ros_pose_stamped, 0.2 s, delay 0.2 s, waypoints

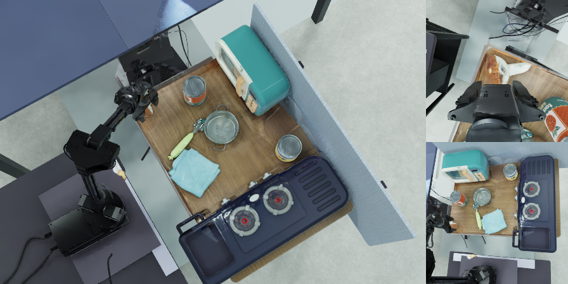R 227 208 55, 0 0 -100, 91 42 0, 50. Camera 174 -282 1475, 12 21 -97, 88 -48 0
pose: {position: {x: 0.2267, y: 0.2076, z: 0.0550}, orientation: {x: -0.539, y: -0.842, z: 0.001, w: 0.001}}
gripper: {position: 0.0502}

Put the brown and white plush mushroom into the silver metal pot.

pose: {position: {x: 0.2259, y: 0.2066, z: 0.0393}, orientation: {x: -0.540, y: -0.842, z: 0.003, w: 0.003}}
